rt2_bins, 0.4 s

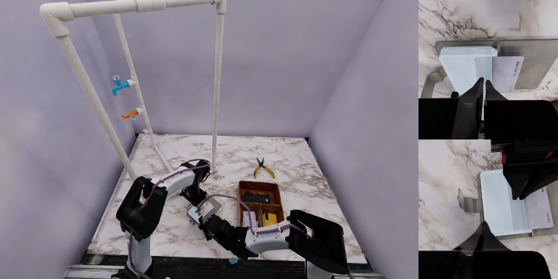R 199 99 35, 61 64 -48, 72 -69 0, 0. L 267 109 33, -2 -1 -100, 77 -64 0, 0. Camera -85 68 834, 71 0 -71, 2 -100 1

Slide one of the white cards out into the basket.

0 128 128 128 128 128 128 255 133 123 123 132 133 128 58
